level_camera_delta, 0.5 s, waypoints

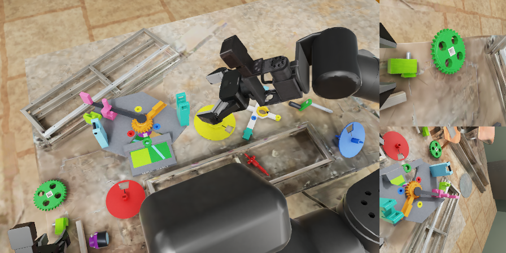R 24 550 410, -80 57 18, 22 0 98, 106. L -377 831 139, -15 73 67, 98 2 20, 47. Camera 877, 0 86 52, 100 0 0

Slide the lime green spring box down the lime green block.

R500500500500500500501 L496520521500500500500
